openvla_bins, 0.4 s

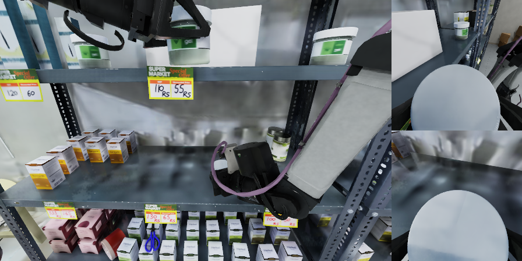R 87 143 497, -31 9 95, 94 -14 32, 74. L -10 -157 249, 87 10 47, 42 34 -84, 75. Camera 377, -1 -93 -37

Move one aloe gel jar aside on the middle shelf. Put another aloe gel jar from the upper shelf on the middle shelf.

126 127 128 128 124 126 95 132 209 150 135 137 128 96
